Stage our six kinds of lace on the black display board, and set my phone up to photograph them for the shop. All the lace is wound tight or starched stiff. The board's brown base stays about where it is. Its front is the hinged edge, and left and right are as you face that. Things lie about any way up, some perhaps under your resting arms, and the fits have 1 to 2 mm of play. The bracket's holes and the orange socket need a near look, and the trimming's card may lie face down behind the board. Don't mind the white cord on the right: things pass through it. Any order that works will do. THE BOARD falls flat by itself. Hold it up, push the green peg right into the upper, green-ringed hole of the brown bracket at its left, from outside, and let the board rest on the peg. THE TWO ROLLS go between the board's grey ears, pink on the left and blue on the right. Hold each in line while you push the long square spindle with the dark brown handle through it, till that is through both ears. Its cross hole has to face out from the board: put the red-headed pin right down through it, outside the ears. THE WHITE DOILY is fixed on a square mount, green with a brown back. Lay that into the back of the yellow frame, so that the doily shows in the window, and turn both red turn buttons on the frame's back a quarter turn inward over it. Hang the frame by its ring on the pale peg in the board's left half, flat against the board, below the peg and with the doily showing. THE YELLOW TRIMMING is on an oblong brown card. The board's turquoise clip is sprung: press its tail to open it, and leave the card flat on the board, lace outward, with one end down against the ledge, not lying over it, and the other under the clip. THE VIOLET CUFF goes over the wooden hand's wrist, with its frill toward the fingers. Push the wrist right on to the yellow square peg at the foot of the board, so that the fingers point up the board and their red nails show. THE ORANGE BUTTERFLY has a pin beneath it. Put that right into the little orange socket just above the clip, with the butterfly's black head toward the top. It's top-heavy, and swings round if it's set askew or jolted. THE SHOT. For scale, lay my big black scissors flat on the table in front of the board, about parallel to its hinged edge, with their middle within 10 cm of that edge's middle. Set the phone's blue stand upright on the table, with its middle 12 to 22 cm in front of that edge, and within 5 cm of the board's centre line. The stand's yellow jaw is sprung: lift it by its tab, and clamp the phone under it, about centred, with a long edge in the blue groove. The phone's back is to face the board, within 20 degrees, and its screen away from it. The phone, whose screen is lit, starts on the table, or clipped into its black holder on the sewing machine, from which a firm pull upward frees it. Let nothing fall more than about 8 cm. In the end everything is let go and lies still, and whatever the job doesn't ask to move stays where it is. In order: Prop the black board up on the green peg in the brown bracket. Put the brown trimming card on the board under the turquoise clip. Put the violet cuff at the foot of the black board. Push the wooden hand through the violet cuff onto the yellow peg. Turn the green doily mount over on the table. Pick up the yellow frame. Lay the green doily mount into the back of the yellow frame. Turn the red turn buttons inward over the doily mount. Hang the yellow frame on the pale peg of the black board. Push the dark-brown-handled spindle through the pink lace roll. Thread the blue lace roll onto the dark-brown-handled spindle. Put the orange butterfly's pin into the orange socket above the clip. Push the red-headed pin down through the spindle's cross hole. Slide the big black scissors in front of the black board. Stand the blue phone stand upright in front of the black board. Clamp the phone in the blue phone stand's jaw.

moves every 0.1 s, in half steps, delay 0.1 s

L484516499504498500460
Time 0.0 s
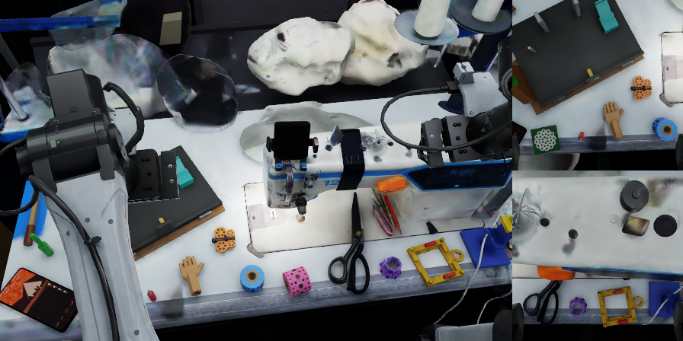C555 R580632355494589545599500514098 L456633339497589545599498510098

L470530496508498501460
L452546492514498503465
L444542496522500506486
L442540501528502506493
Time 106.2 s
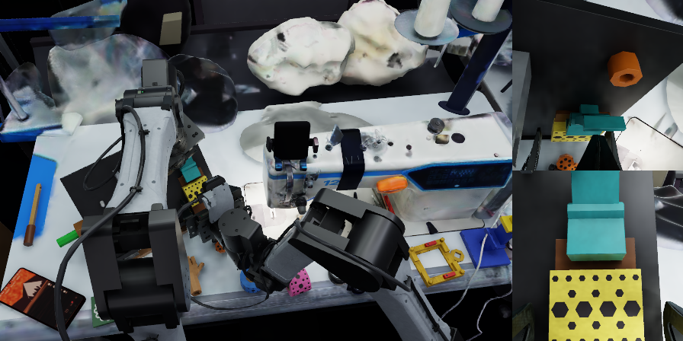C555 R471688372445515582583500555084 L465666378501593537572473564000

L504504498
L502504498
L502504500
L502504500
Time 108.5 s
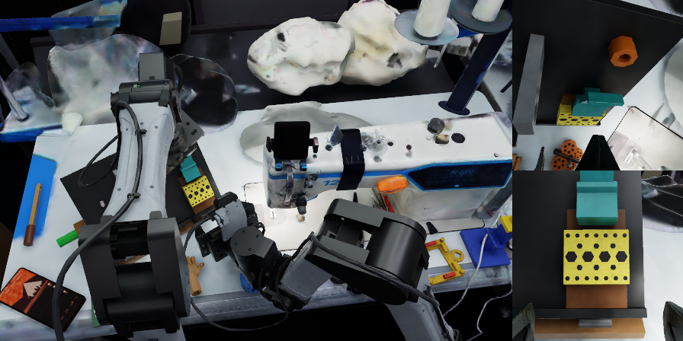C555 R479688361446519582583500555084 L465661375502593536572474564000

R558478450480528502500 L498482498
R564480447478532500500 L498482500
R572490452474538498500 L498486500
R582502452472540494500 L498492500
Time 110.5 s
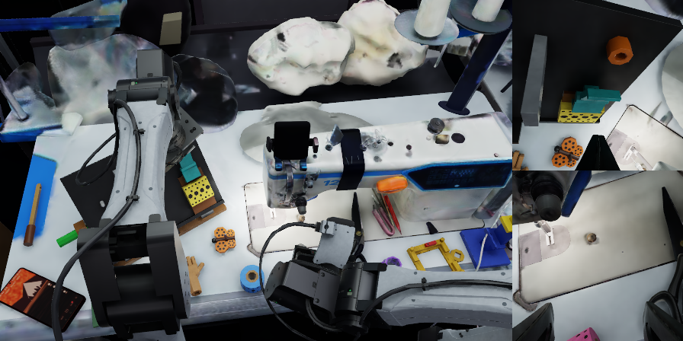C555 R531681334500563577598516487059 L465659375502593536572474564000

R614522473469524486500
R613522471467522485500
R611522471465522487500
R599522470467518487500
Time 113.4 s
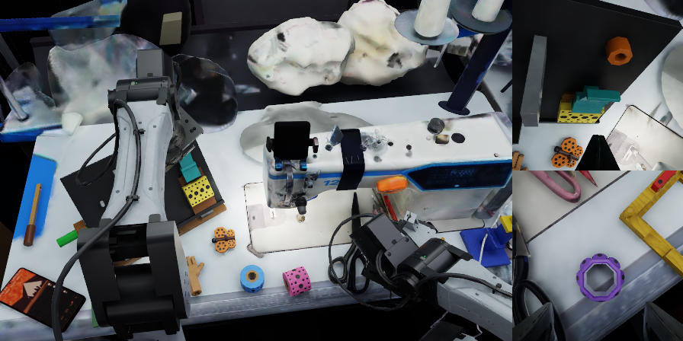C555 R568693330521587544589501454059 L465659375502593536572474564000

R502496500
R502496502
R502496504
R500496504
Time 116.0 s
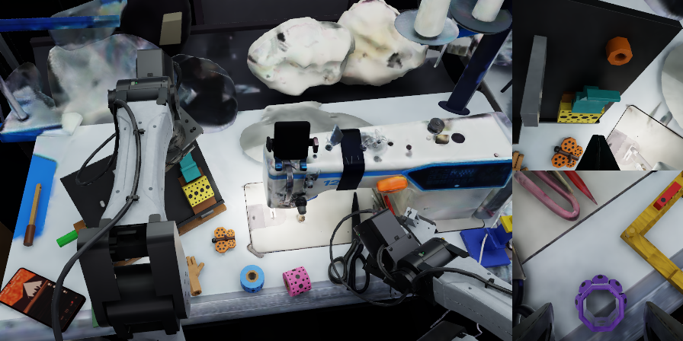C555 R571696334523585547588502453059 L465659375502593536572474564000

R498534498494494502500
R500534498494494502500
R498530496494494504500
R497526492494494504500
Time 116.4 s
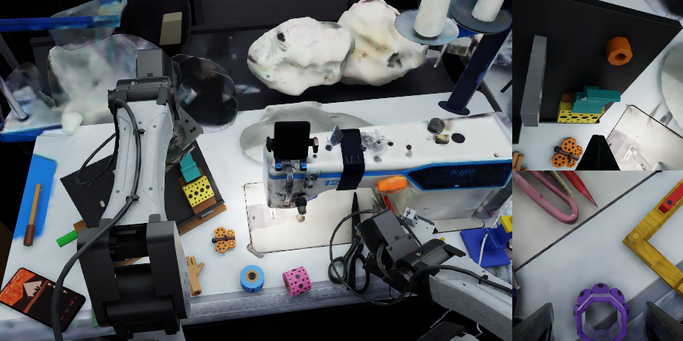C555 R571698336524585547588501453059 L465659375502593536572474564000

R495522490494494504500
R495522488492494501500
R497522486492496501500
R497522484492496501500
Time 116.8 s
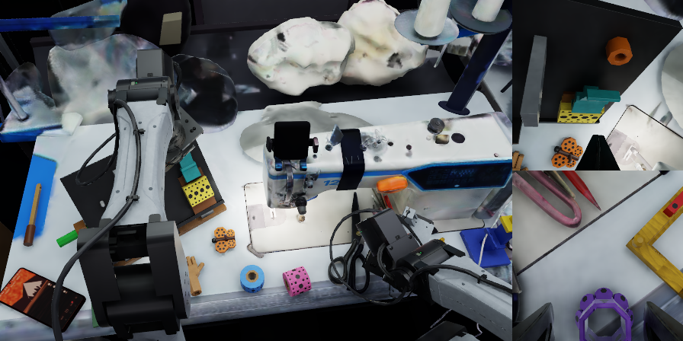C555 R571699336523585547589502454059 L465659375502593536572474564000

R499518486492496501500
R499510492
R498504498
hold
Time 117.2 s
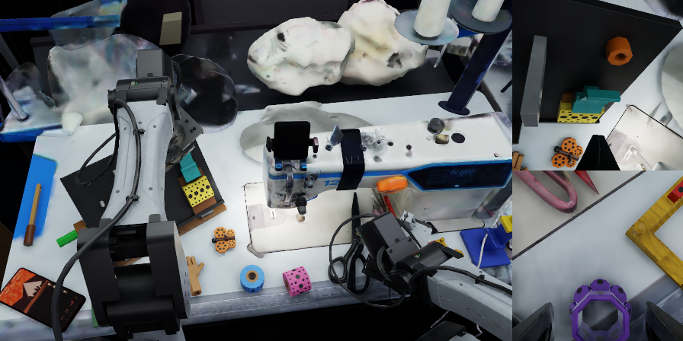C555 R571701335521587545589501455059 L465659375502593536572474564000

hold
hold
hold
R502500500500500500460
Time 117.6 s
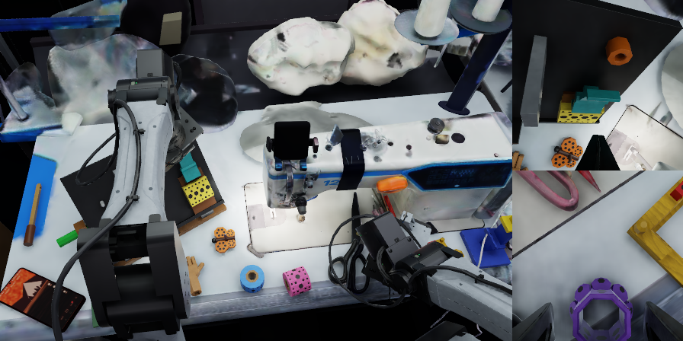C555 R571701334521587545590501456059 L465659375502593536572474564000

R502500500500500500460
R500500500502500500475
R500500498502500500486
R500500500502500500486
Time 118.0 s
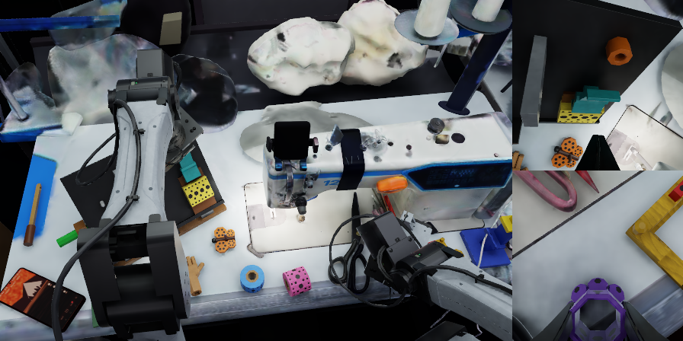C555 R571701335521587544589501455031 L465659375502593536572474564000

R502500500500502500486
hold
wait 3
R500490498 L515498485496500494540
R500480498 L530496470491502487540
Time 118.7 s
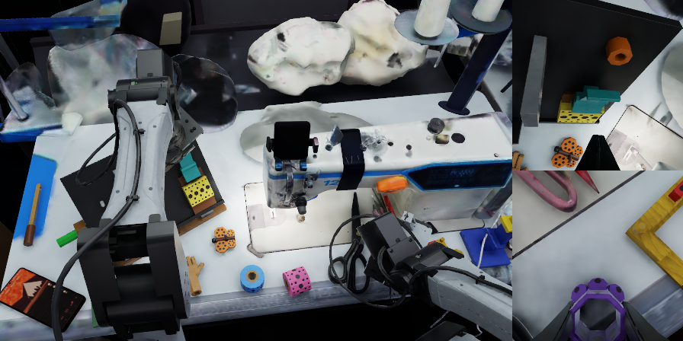C555 R571701335521587545589501455031 L465659375502593536572474564007

R500470498 L550492450484502479540
R500458502 L566488429476502472532
R498454506 L570482425476502472525
R490442505508500503490 L577476418474504472510
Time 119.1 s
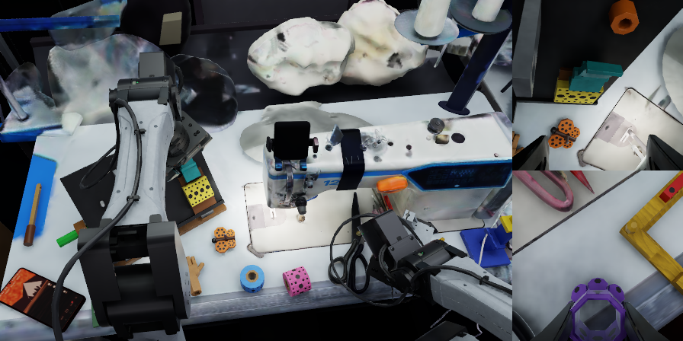C555 R571699334522587544589500455031 L470660370510595529570472566066

R484432503512498503490 L579470412472502470500
R482428503514498503490 L573470416472502472500
R472434504524500506490 L573470412470500472500
R464444503530500506490 L576472408468498471500
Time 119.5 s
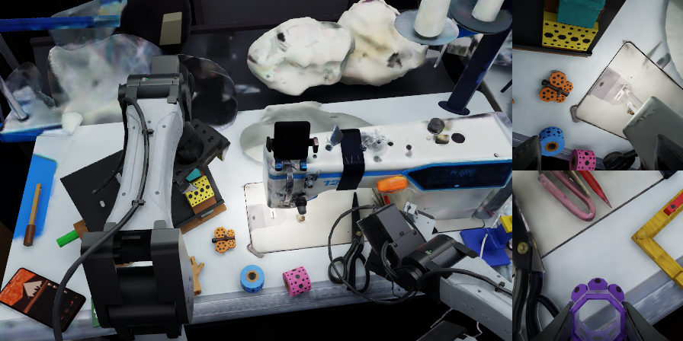C555 R568691334518586549591505458031 L480658362522596518567471568071

R462454503531500509490 L571472409470498474500
R459454509537504513490 L574472408466498475500
R457456513541506517490 L574472404464496475500
R463462513537506517490 L565476413466496477500
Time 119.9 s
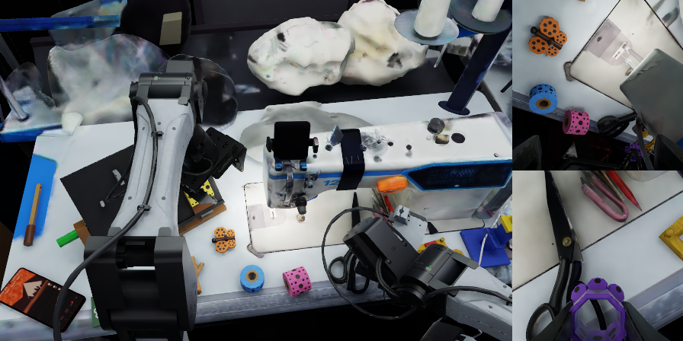C555 R560685334511579560592515464031 L489656353533594506564473572071

R457462515540508521490 L560484421470496480500
R451458516544508526490 L556492422471496484500
R434454517547504534490 L543498435477496488500
R432450519549506540490 L528500446481498490500
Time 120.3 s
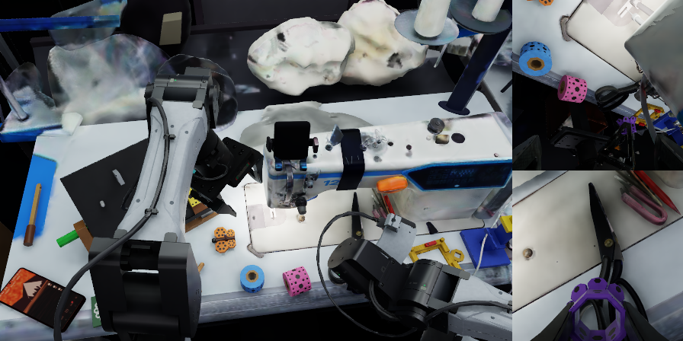C555 R551682334501569573591529471031 L498655346541591496562475575071

R432448521549506544490 L515498461486496495500
R428444520546506548490 L511498465488498495500
R428440520544506552490 L511498467490498497500
R424438518542504555490 L511498467492500497500
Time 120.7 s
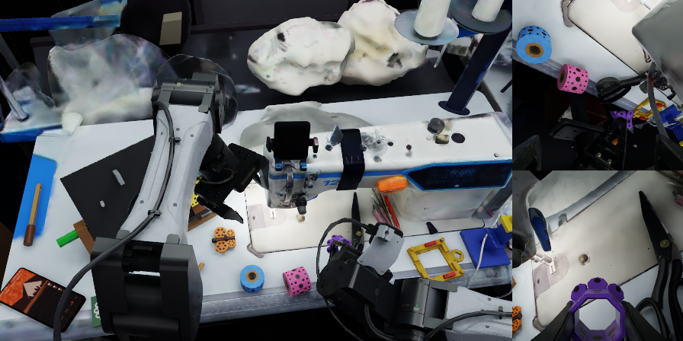C555 R540678335488552585584550481031 L500656344543590494560477577071

R426438516538504557490 L511496469494500498500
R427436514535502559490 L508496471494500498500
R429434512531502559490 L508494473494500498500
R429434510529500559490 L508494473494500498500
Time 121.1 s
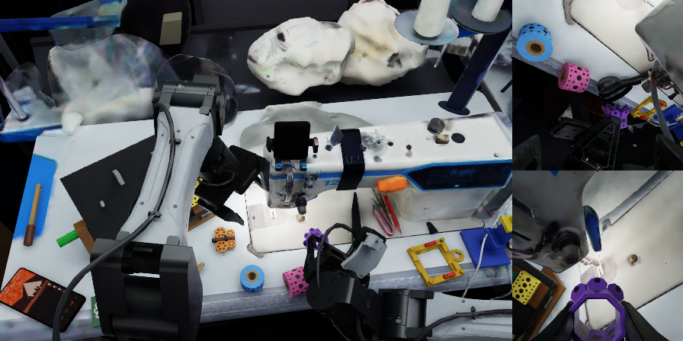C555 R529675336478536591572569491031 L500656343543590493560477577071

R431432509525500560490 L508494475494500498500
R435434507523498558490 L508494477494500498500
R454440504518500548490 L505496482
R460442503515498543490 L501500486494500498500
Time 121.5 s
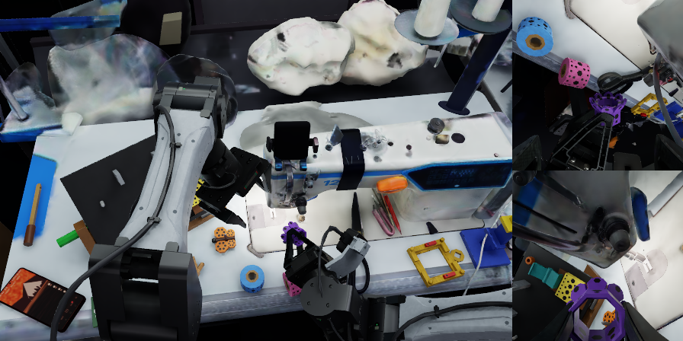C555 R519671337470521593555583499031 L501655341544590493560477577071

R466446501513498539490 L499502490
R466456501511498535490 L498502496
R468462499510498531490 L498500500
R474462498508498527490
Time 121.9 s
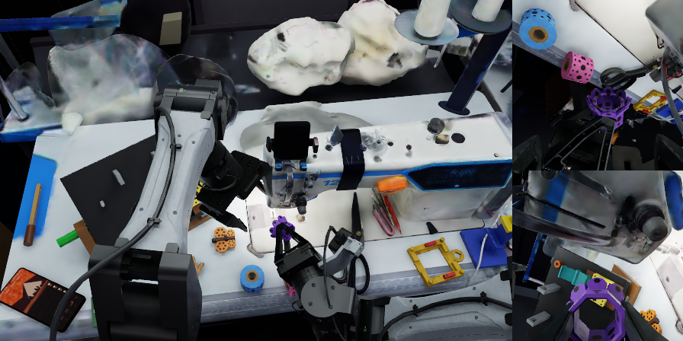C555 R514667338467512593542591503031 L501655340544589491560478577071

R476462498508498527490
R476462498506498525490
R474466498506498523490
R472464498504496522490
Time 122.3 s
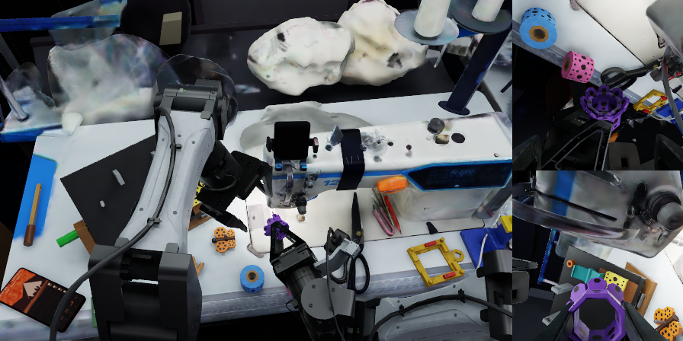C555 R511666338465508593535594505031 L501655340544589491560479577071

R476466500504498520490
R482468499505498518490
R484474499503498514490
R486476499503498512490
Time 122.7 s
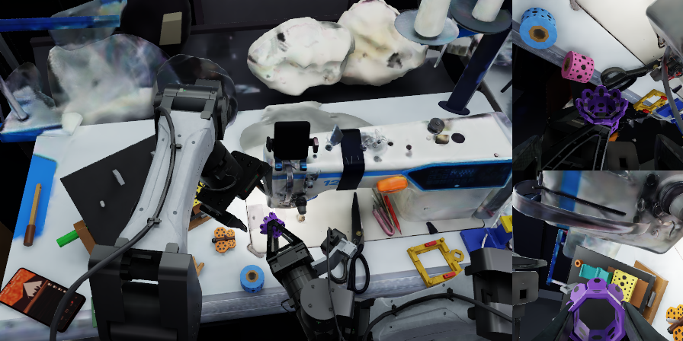C555 R510665338464505593530595506031 L501655340544589491560479577071

R488478497501498510490
R488478497501498508490
R490482497502498506490
R494488500
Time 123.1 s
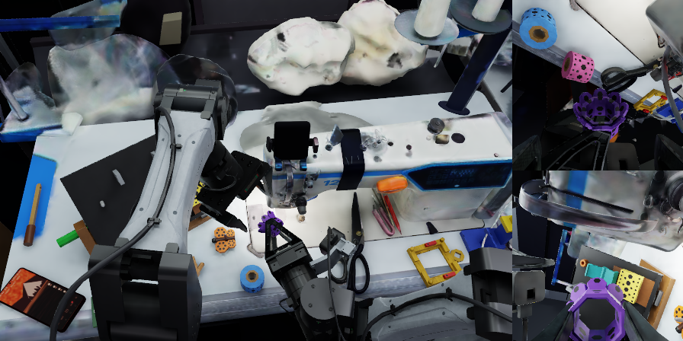C555 R508663338464504593527596507031 L501655340544589491560478577071

R498492500
R498494500
R498496500
hold
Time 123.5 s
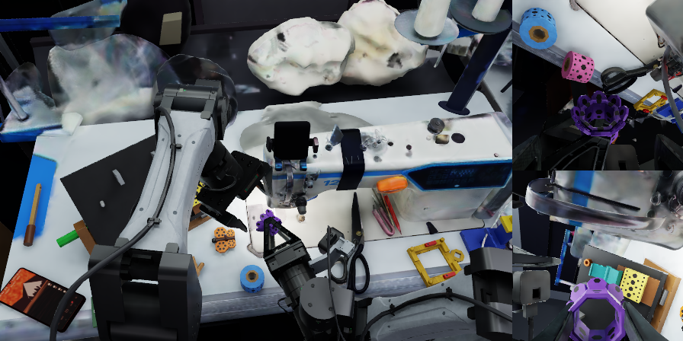C555 R508662338464503593526596507031 L501655340544589491560478577071

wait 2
L504508500
L510516499
L512524499500500502500
L514530499
L516526501
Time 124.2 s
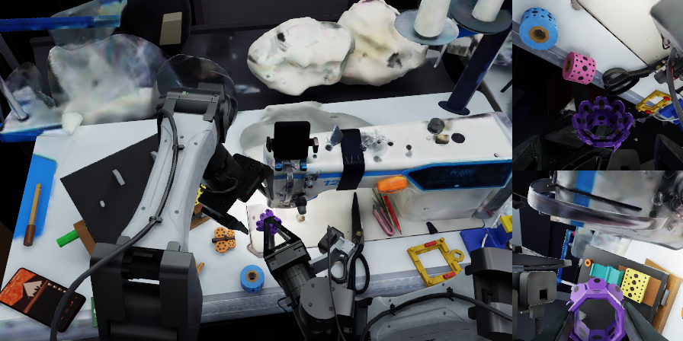C555 R508662338464503593526596507031 L502657339544589489560479577071

L512524503
L510518505504498502500
L510516505
L510516503
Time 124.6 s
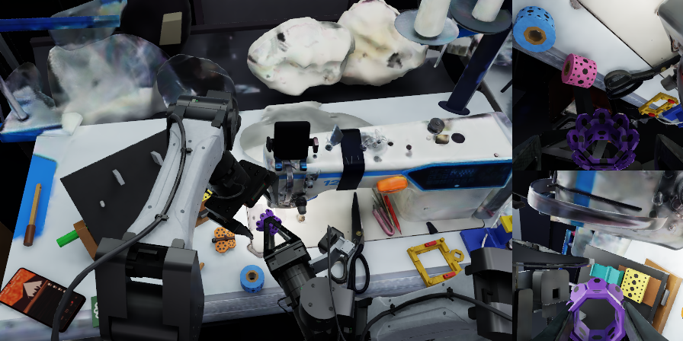C555 R508662338464503593526596507031 L504661339544589488561480577071

L508518501
L506514500
L502506502
hold
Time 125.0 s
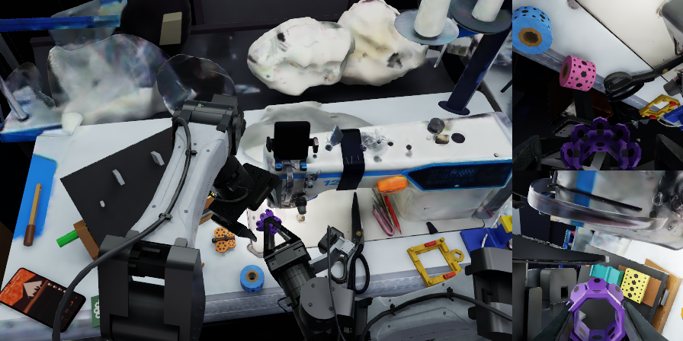C555 R508662338464503593526596507031 L506663339544589488561480577071

hold
hold
hold
hold
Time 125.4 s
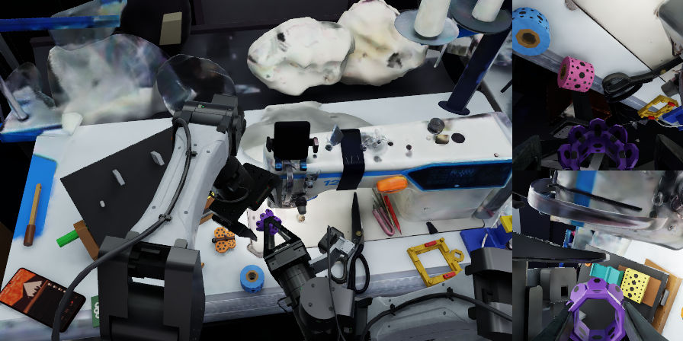C555 R508662338464503593526596507031 L506663339544589489561479577071

hold
hold
hold
L500502500498500502460
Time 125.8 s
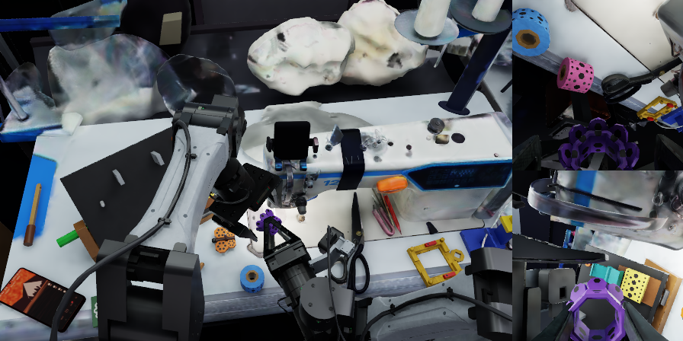C555 R508662338464503593526596507031 L506663339543590490560479577071

L500502500498500502460
L500500500498500502476
L500500498498500502486
L500500498498500502486
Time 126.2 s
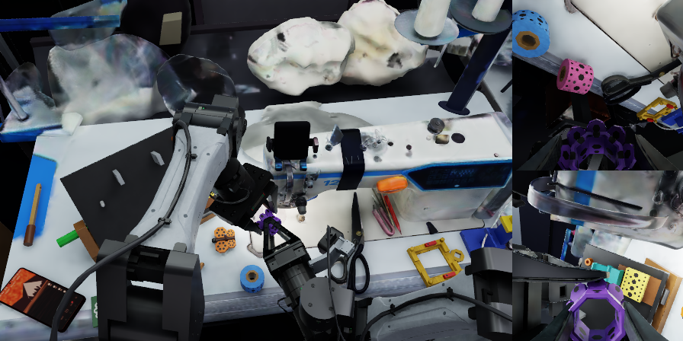C555 R508662338463503593526596507031 L506663339543590491560479577044

L500500498498500502486
hold
hold
hold
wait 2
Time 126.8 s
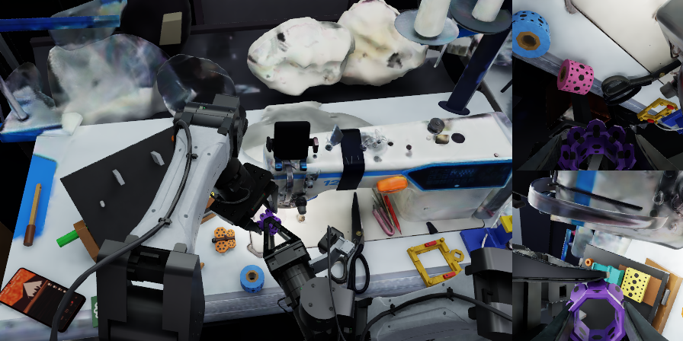C555 R508662338463503593525596507031 L506663339542590491560479577044

hold
hold
R500502500500500500532
R500500500500500500532
R502500500500500500523
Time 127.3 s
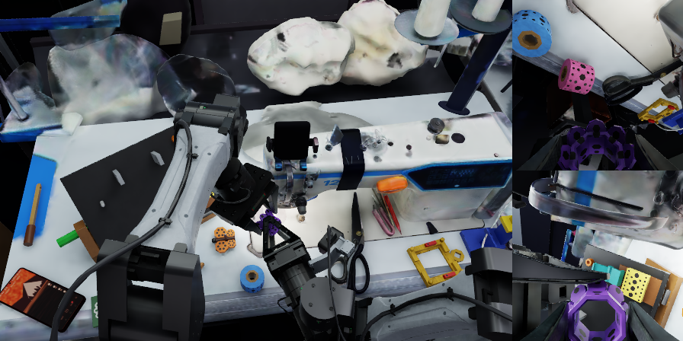C555 R508662338463503593525596507039 L506663339542590490560480577044

L502500506
L501500508
L501500508
L501500508
R505502486 L501500508
R512502473 L501500508
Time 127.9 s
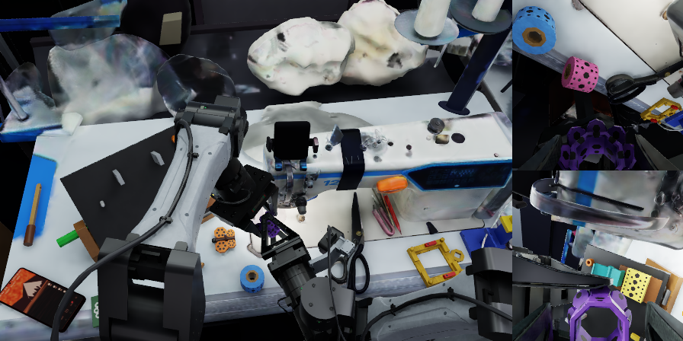C555 R508661338463502593525596508061 L506664338542590488561482578044

R522504448 L502500506
R537508433 L500498504
R536512453498508496500
R531516482498510494500
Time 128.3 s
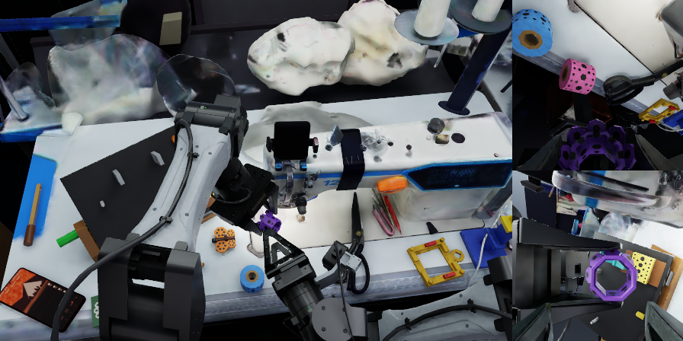C555 R508659328458501591522597510061 L506664339542590489560481577044

R526518504498512494500
R520520506499510492500 L488502505504502504490
R516516505498508494500 L475506510509504511490
R514516505498506496500 L448514518518506522490
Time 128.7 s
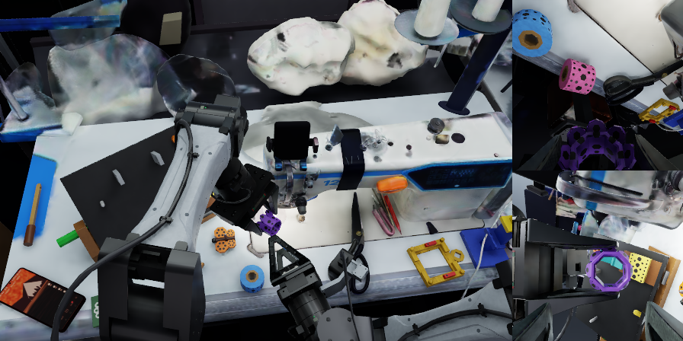C555 R510660327461501592524597509061 L506664339542590490561481577044

R512512505 L424522526526508532490
R506508502 L407526529531508541490
R502504500 L402526526533510545490
L399522528534510547490
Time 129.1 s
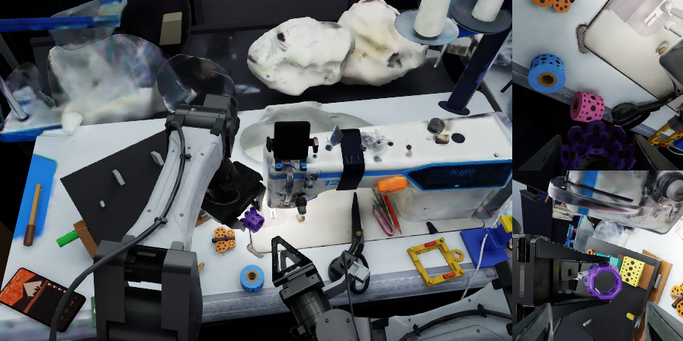C555 R512661327462502593525596508061 L497667343530595498565481573044

L397520532536510547490
L397522534536510549490
L397520536536510549490
L397518538538512549490
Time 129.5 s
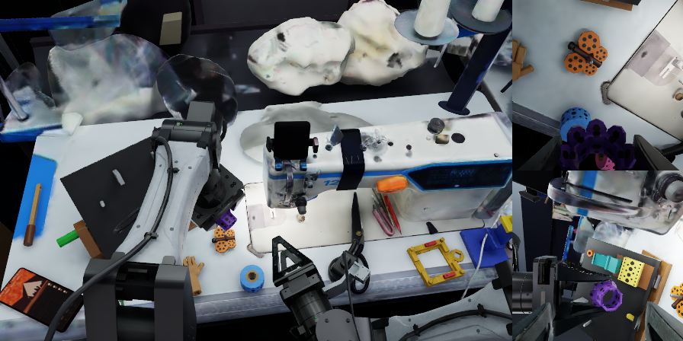C555 R512661327463502593525596508061 L484671346511599511572484568044

L394516542538512549490
L394512542540510549490
L396510546540510551490
L402506544540510549490
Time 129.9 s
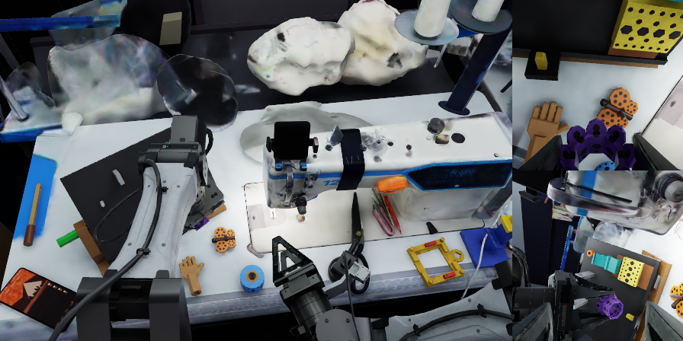C555 R512661327463502593525596508061 L471677350493597524578490562044

L412500545537508545490
L422494542535508539490
L443486536528504530490
L454490528524504524490
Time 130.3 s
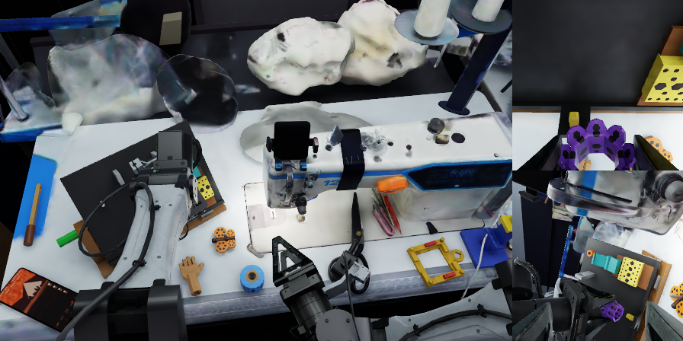C555 R512661327463502593525596508061 L460680354479591537582496557044

L462494523520502522490
L463500517519500520490
L465500513517500517490
L467496513517498515490
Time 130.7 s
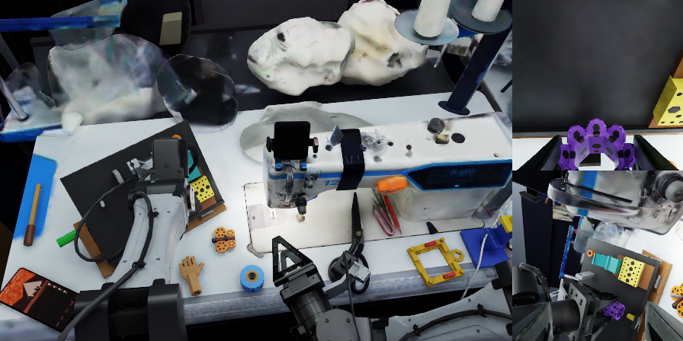C555 R512661327463502593525597508061 L456682356474587542584498554044

L473492512513498513490
L477490510511498511490
L481492507509496511490
L482498505507496509490
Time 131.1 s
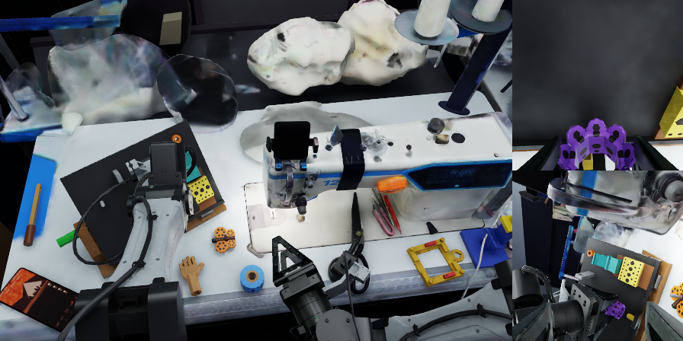C555 R512661327463502593525597508061 L455683357473585545584499554044

L482504501507496509490
L484506499505496508490
L484504499505496508490
L484498501505496508490
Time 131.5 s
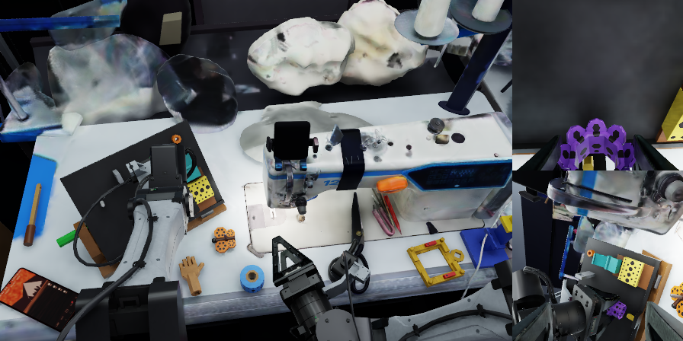C555 R512661327463502593525597508061 L455684357472584546584499554044

L484496503505496508490
L484498501505496508490
L486498501506496506490
L488498499504496506490
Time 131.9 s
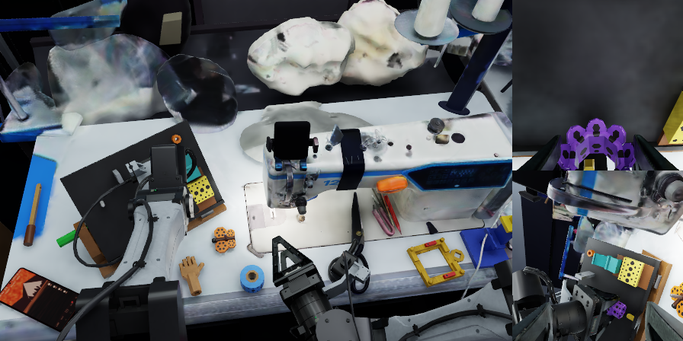C555 R512661327463502593525597508061 L454684358471584546584499554044

L490494501504498504490
L492492501
L496494500
L500496500
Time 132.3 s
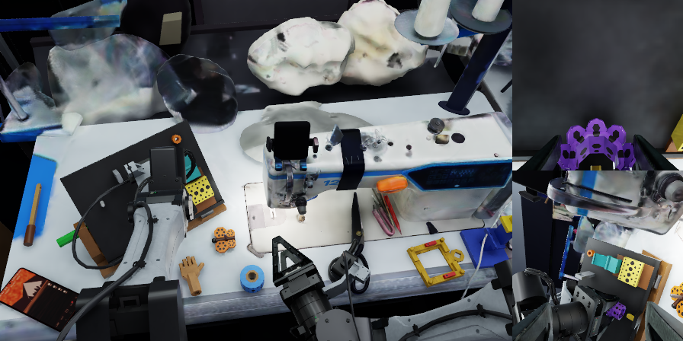C555 R512661327463502593525597508061 L453684358468582547584501555044

hold
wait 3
L502504496
L504510494
L507514493
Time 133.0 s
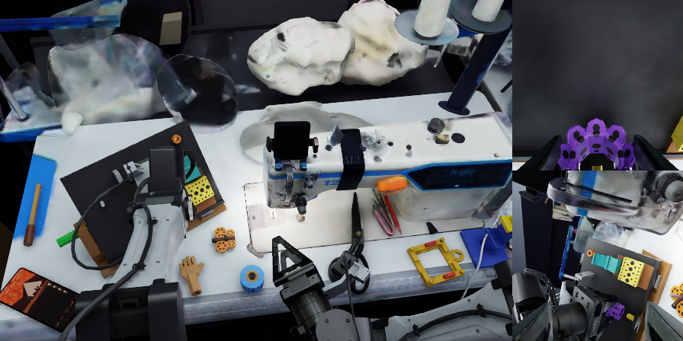C555 R512661327463502593525597508061 L452684357468582547583501555044

L507516493
L506514494502500500490
L506512496
L506512496
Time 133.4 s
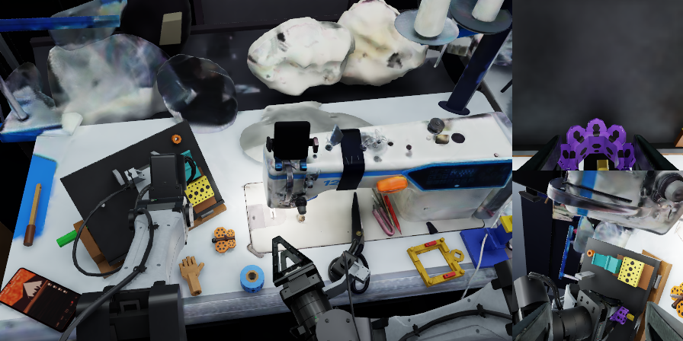C555 R512661327463502593525597508061 L453687355468583547583501555044

L506512498504498500490
L508514497
L510514499
L508508503
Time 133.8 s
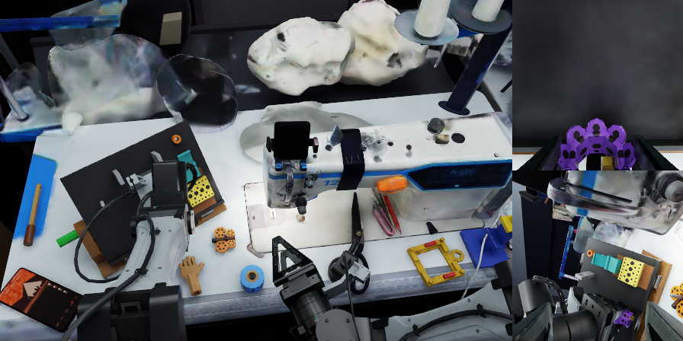C555 R512661327463502593525597508061 L453689354467582547583502555044

L508504505
L506500504
L506502502
L506502502
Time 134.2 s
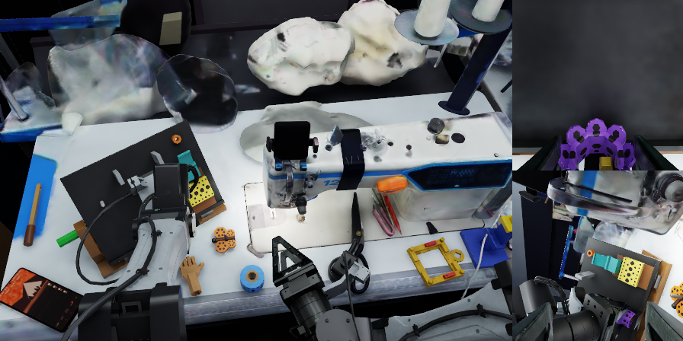C555 R512661327463502593525596508061 L453690354467582548583501555044

L506502502
L506502502
hold
hold
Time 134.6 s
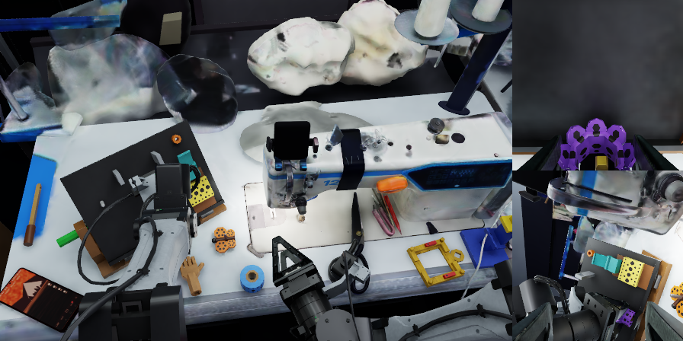C555 R512661327463502593525596508061 L454690355467581548583500556044

hold
hold
L500502498500500500532
L500502498500502500532
